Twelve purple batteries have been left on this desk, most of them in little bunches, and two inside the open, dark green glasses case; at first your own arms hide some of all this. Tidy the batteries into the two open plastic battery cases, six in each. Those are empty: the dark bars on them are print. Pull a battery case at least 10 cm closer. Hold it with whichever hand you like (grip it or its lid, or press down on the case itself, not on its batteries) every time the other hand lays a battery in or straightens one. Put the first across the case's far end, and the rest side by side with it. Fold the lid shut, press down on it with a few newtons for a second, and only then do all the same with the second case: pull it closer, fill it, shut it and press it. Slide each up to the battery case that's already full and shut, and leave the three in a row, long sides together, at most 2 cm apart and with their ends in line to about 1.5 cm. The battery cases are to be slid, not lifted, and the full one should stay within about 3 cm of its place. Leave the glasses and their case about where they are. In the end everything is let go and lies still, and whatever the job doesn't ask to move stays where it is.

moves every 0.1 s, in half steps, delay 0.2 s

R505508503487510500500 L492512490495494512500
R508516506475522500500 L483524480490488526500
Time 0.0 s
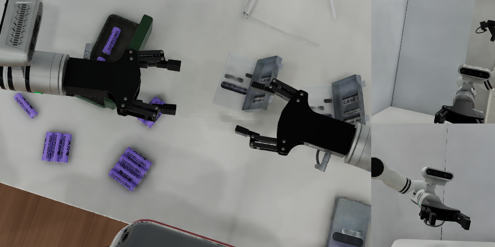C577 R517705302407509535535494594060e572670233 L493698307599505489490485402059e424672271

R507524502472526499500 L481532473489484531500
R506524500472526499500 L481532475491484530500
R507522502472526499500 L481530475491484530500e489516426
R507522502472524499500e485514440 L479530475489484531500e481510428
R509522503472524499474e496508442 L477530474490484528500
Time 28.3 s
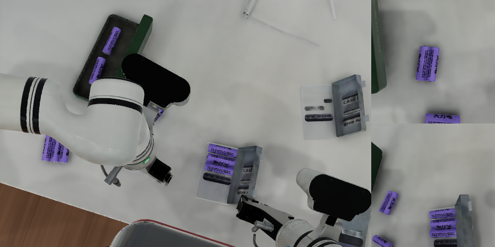C577 R519741273465583543586547481009e578672193 L479739286502600499586498448055e425652292

L479500500501504502500
L483500499501504502500
L482500497501504502500
L483500499501504502500
L485500501501504502500
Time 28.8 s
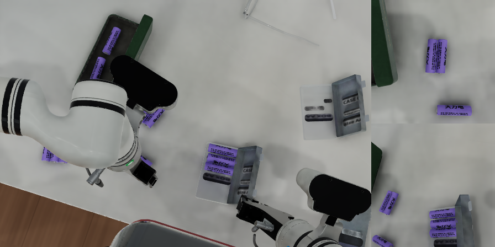C577 R519741273465583543586547481009e578672193 L474739286501600499583499444055e420650292

L485500501501504502500e491506492
L489500499e494508494
L496500499
hold
hold
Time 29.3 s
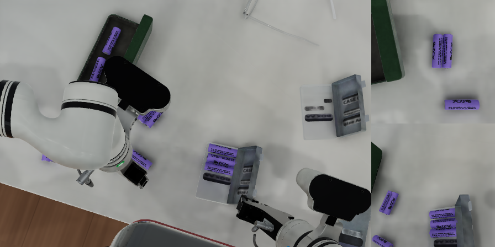C577 R519741273465583543586547481009e578672193 L471739286500600500581500442055e418650291

hold
L514522517502500499494
L526542536502500499494
L519530525
L513528515500500500509
L513542515498502501510
L510540511500500500506
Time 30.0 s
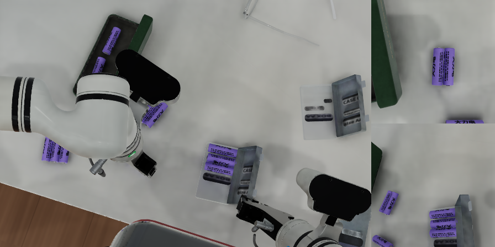C577 R519741273465583543586547481009e578672193 L474744290500600501581500442049e421652291

L505528503
L499516498500500500483
L497506499500500500483
L500502500500500500489
L498502501501500502493
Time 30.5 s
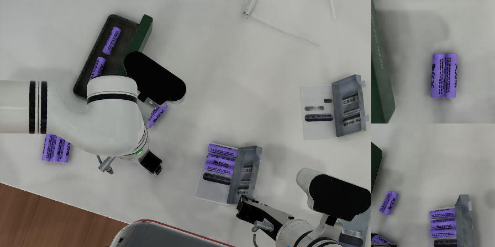C577 R519741273465583543586547481009e578672193 L476752292500600500581500441051e424655290

L498502501501500502493
L497502499500500500493
L505472496499496498490
L512444492497492499490
L539452491499482496490e521504501
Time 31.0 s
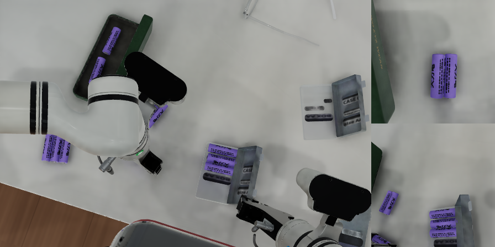C577 R519741273464583543586547481009e578672193 L476751291500600500582500442049e425656289

L560476489498476494490e539522491
L563488481496478493490
L565490485498478494490
L567492487498476494490
L565492485498480494490
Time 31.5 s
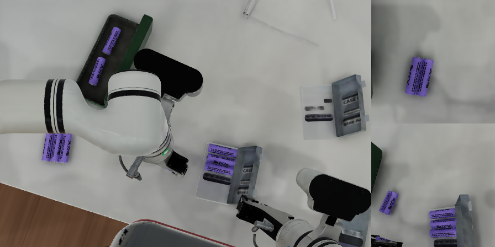C577 R519741273464583543586547481009e578672193 L486743289504600498590496456049e430657290

L535496493499490496490
L532500494499494498490
L532504496499492498490
L535502491499494498490
L526502496
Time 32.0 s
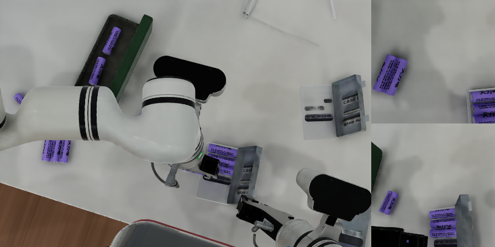C577 R519741273464583543586547481009e578672193 L498742286508600498595492471049e439659288

L522502497499496498490
L518500498
L516500497
L516500497501498497490
L514500498501496497490e509486510
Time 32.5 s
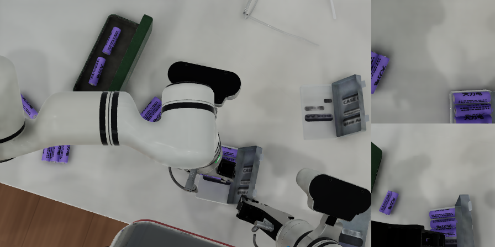C577 R519741273464583543586547481009e578672193 L505743285509600497596491475049e444660287

L512502498e513484513
L509500503
L503500503
hold
hold
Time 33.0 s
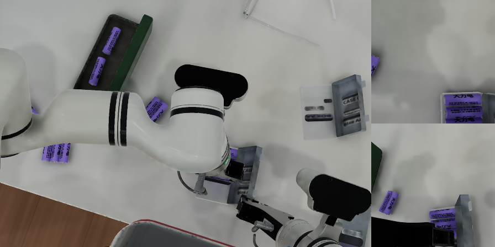C577 R519741273464583543586547481009e578672193 L508743284510599498597490477049e446658288

hold
L503516497498498501490
L505534496
L505532496
L503524497
L502512499500500500514
L500504500500500500505e502492506
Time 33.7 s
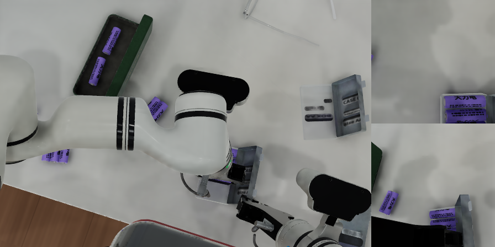C577 R519741273464583543586547481009e578672193 L509748284510599497597490478049e448660287

Le501492508
hold
hold
hold
L490500503
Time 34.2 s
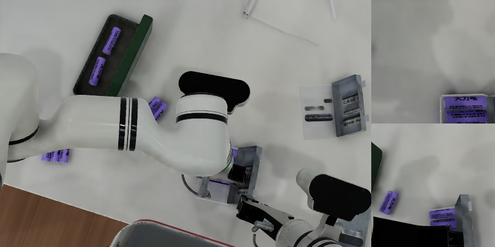C577 R519741273465583543586547481009e578672193 L509750284510599498597490477054e448659287

L482498504
L473482507501498502500
L471464509501494502500
L475464512501480502500
L478472516499466503500
L479480519499464503505
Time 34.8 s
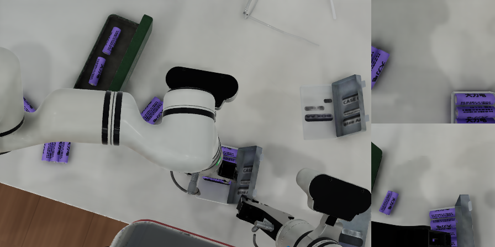C577 R519741273465583543586547481009e578672193 L504745285509600498598490482054e444658289

L480484523499464504505
L481488525499464504500
L481490527501464504500
L480494530501462504500
L483496531499462503500
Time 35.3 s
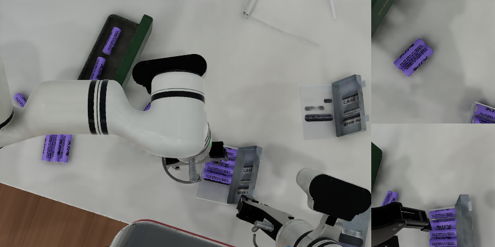C577 R519741273465583543586547481009e578672193 L500741289507600499599493515058e441658289

L481496531499464503500
L481496531499464504500
L483498531499462504500
L483496531499462504500
L485496526501468504500
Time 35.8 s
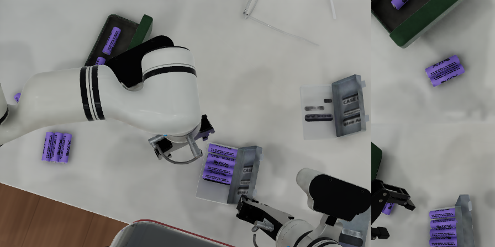C577 R519741273465583543586547481009e578672193 L495740297504600500588497548058e440658289

L488496523501474502500
L492496520501478502500
L494496513501486502500
L495496510501490502500
L495498512500488500500
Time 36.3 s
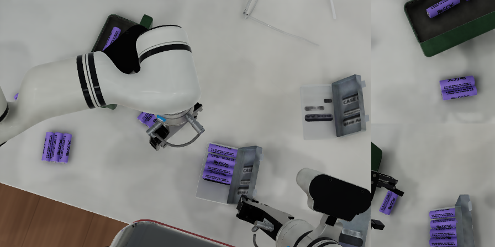C577 R519741273465583543586547481009e578672193 L492740302501600500573499568058e440658289

L494498513500486500500
L494498513501484502500
L492498513501484502500
L497496509501492502500
L499498504
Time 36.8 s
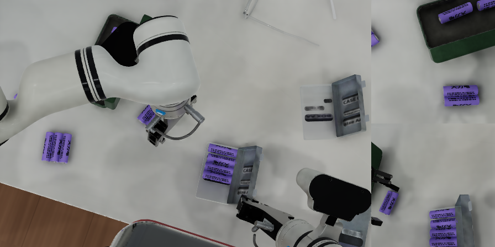C577 R519741273465583543586547481009e578672193 L491739304500600500565500576058e440658289

hold
hold
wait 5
L483520514
L467540528
L461550528
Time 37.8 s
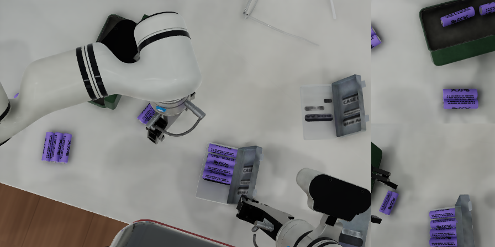C577 R519741273465583543586547481009e578672193 L490740306500600500563500578058e440658289

L473550519
L485540507
L496530499
L499516498497500499483
L499506498499500498483
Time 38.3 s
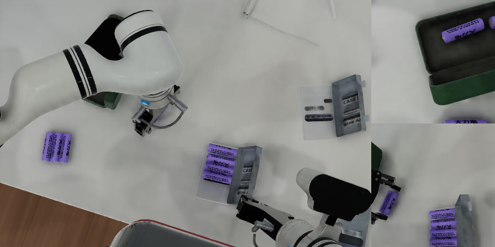C577 R519741273465583543586547481009e578672193 L484750310500600501562500578058e437660288

L497502499500498500489
L497502499500500500493
L496502499500500500493
L496502499500500500493
L499480496500504500490
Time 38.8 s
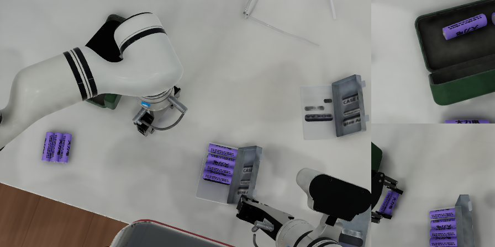C577 R519741273465583543586547481009e578672193 L485751310500600500562500578049e437660287

L504456492498508501490
L512458486497520499490
L519468481498530494490
L518482471498534494490
L518490471496534495490
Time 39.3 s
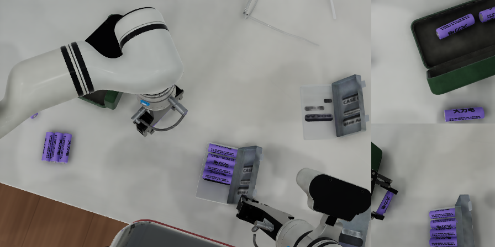C577 R519741273465583543586547481009e578672193 L486745308501600499570500571049e436658289

L519496467496534495490
L519494469496534495490
L521494468496534495490
L521494468498534494490
L525494467498536494490
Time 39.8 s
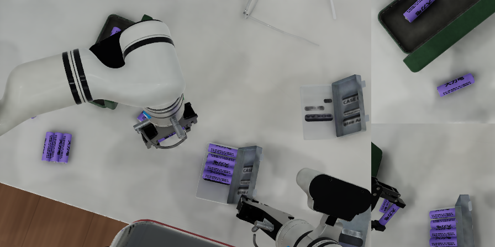C577 R519741273465583543586547481009e578672193 L490743300504600495589499545049e436658289

L524496465496536495490
L524496465496536493490e513506494
L524494465496534493490e511506494
L522494465496532495490
L522494465496534495490
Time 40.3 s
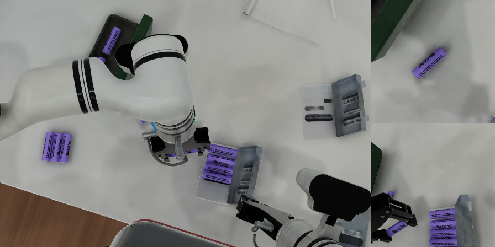C577 R519741273465583543586547481009e578672193 L495742292506599491598496517049e438658289

L526496464496536495490
L527498468496534495490
L518498479497520497490
L517500488499508498490
L520504489499506498490
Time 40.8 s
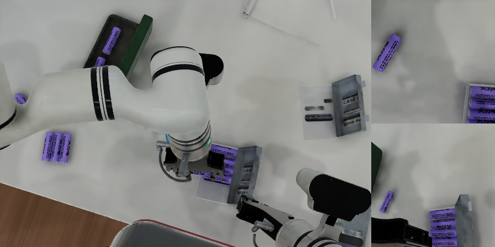C577 R519741273465583543586547481009e578672193 L500742284507599486599491486049e442658289

L523504488499508498490
L518502492499506498490
L516500493
L515502493499504498490e513488506
L516502491e513486508
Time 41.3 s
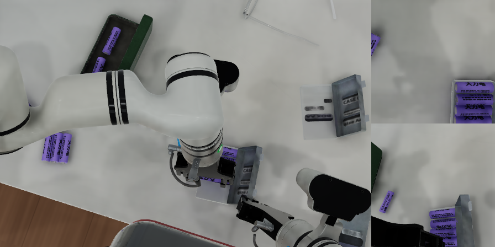C577 R519741273464583543586547481009e578672193 L504742282507599485598490481049e446658289

L513500496500504500490
L510500497
L509498495
L505498496
L504498499
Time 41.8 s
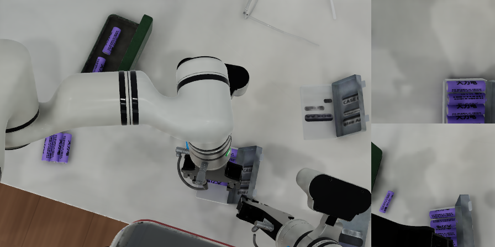C577 R519741273464583543586547481009e578672193 L507743281506599484597490478049e449656290

L503498497
L503498497
L503498497
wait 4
L503518497
L504536494
L500534494
L501524496
L499512498500500500514
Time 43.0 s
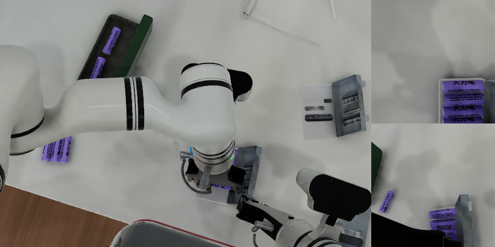C577 R519741273464583543586547481009e578672193 L508746280507598484597490478049e450657288

L496506499500500500505e499494504
L496504501e498494507
hold
hold
hold
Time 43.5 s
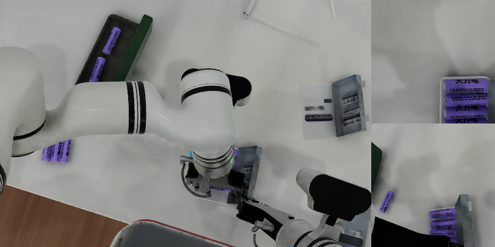C577 R519741273465583543586547481009e578672193 L508749279507598484597490478054e450657288

L491500505
L481500506
L469480508
L465460509
L468462517501482504500
L471472520504466505500
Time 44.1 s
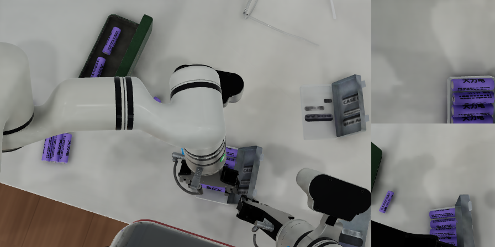C577 R519741273465583543586547481009e578672193 L505746280507598484597489477054e446656289

L473482528504464505505
L474488531504464505505
L474494536504462507500
L476498535504464507500
L478498537504464505500
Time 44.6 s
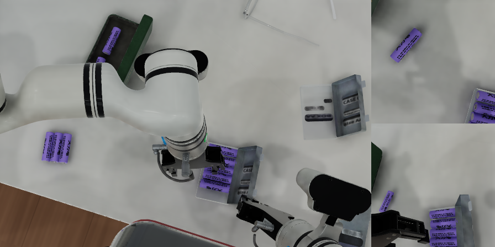C577 R519741273465583543586547481009e578672193 L499740286508599489600493507057e440655292

L476500537502462506500
L476500537502462508500
L476498537504462507500
L478498537504464505500
L476500537504464505500
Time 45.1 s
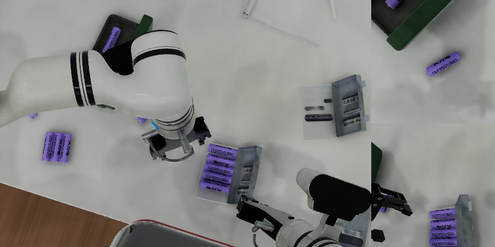C577 R519741273465583543586547481009e578672193 L494740294506600493593497537058e437655292

L477500533504464505500
L480498528502470506500
L484498522502478506500
L490500514501488504500e503508495
L493500511501490502500e500508494
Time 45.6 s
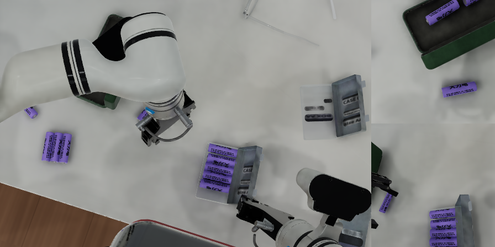C577 R519741273465583543586547481009e578672193 L489739303502600498575500566058e436654292

L492502507501488502500
L492500509501488502500
L492500509501488502500
L491500511501488502500
L491500511501488502500
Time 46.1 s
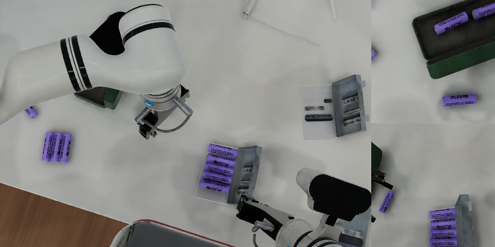C577 R519741273465583543586547481009e578672193 L488739306501600499569500573058e436655291

L494500506501492502500
L495500504
hold
hold
hold
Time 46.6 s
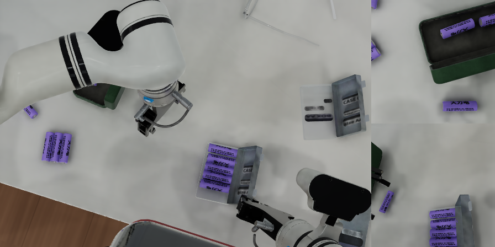C577 R519741273465583543586547481009e578672193 L487739308500600500563500578058e436655291

L482520514
L465540528
L468532519
L480532511
L485542511
L486542502
L497532497
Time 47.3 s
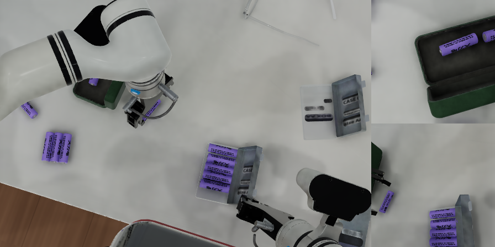C577 R519741273465583543586547481009e578672193 L481746313500600500563500578058e434656290

L503518495500500500483
L501506496500500500483
L501502496500500500489
L499502496498500501493
L499502496498500501493
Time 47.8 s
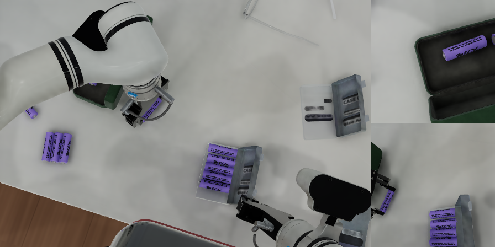C577 R519741273465583543586547481009e578672193 L480751314500600501562499578049e434658289

L499502496500500500493
L500478494498504501490
L501452491497508499490
L511454490496520495490
L516470478494530494490
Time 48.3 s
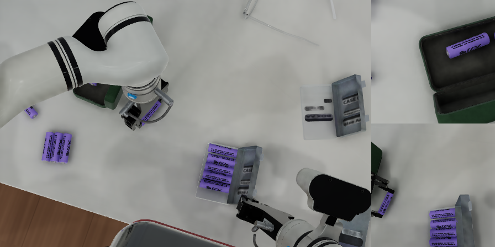C577 R519741273465583543586547481009e578672193 L480750312500600499563501577049e434658289

L522484470492534494490
L525490467492534494490e510506497
L526494464492534494490e511508494
L527496462491534492490
L526496462491534492490
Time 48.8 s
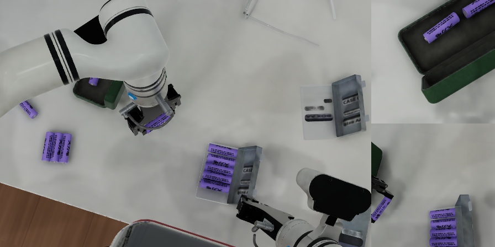C577 R519741273465583543586547481009e578672193 L485743305504600492583501556049e433656291

L528496464491534492490
L528494464491534492490
L528494464494534494490
L527496462494534494490
L527496460491536492490
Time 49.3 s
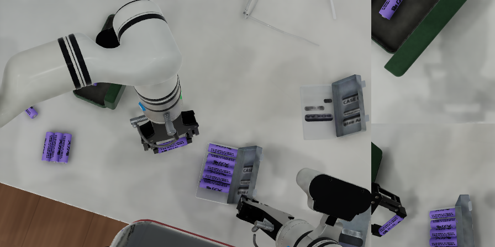C577 R519741273465583543586547481009e578672193 L490742297506598484596499530049e436656291

L526496462492534494490
L526494464492534494490
L530494463491534492490
L529496465492532494490
L518498477495520497490
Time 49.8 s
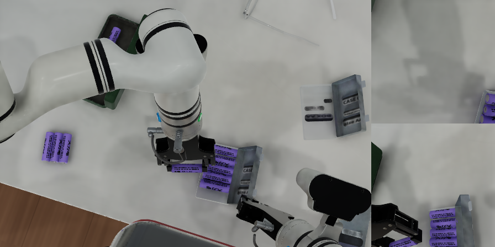C577 R519741273465583543586547481009e578672193 L497741286505597474600493495049e443656291

L518500486497510499490
L520504489497506499490
L525504488497506499490
L522502491
L518500492499504498490
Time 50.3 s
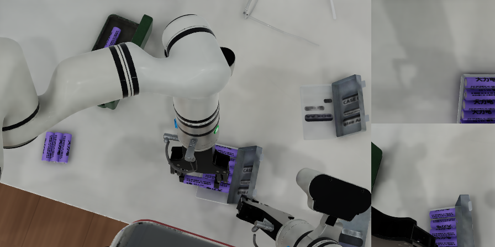C577 R519741273465583543586547481009e578672193 L502742282503595470598491481049e449655290

L515500493
L515500493
L516500493499504498490e513486506
L515500495e513484506
L509500501
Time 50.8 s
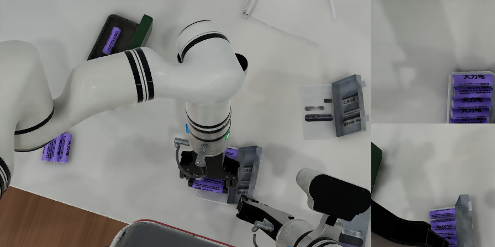C577 R519741273465583543586547481009e578672193 L505743280503595470597491479049e453655289

L503500503
hold
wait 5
L503516495
L505532490
L503530491
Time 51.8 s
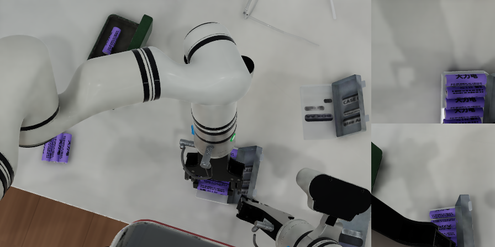C577 R519741273465583543586547481009e578672193 L507743279503595470597490478049e455653290

L502522493
L499512498499500498514
L499506498499500498505
L497506499
L496506499
